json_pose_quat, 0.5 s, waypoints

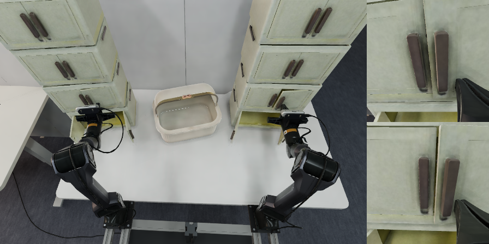R 425 -421 256, 100 -4 -8, -3 -100 3, 0. L 435 443 248, 97 20 -15, 19 -98 -8, 0. Camera -149 7 1024, 54 3 -84, 2 -100 -2
{"right": {"position": [0.425, -0.421, 0.256], "rotation": [0.022, 0.735, -0.003, 0.678], "gripper": 0.000}, "left": {"position": [0.435, 0.443, 0.248], "rotation": [0.091, -0.758, -0.045, -0.644], "gripper": 0.000}}

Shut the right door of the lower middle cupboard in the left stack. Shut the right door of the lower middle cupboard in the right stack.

{"right": {"position": [0.434, -0.423, 0.249], "rotation": [0.027, 0.739, -0.012, 0.673]}, "left": {"position": [0.440, 0.446, 0.248], "rotation": [0.092, -0.759, -0.050, -0.643]}}
